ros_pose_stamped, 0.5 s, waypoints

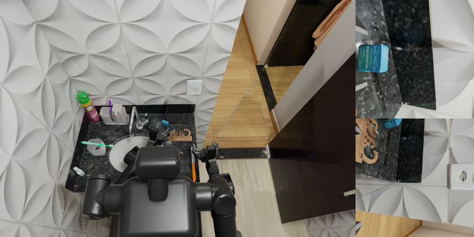R 358 -228 106, 95 15 -28, 16 -99 2, 107. L 492 5 31, 89 -37 -28, -38 -92 1, 65. Camera -154 -47 1223, 51 -3 -86, -3 -100 2
right_pose: {position: {x: 0.3578, y: -0.2285, z: 0.1055}, orientation: {x: -0.796, y: -0.069, z: -0.600, w: 0.040}}
right_gripper: {position: 0.1066}
left_pose: {position: {x: 0.4925, y: 0.0053, z: 0.0307}, orientation: {x: 0.786, y: -0.152, z: 0.587, w: 0.120}}
left_gripper: {position: 0.0648}

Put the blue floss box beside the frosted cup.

left_pose: {position: {x: 0.5262, y: -0.0078, z: 0.0215}, orientation: {x: 0.783, y: -0.169, z: 0.585, w: 0.128}}
left_gripper: {position: 0.0646}
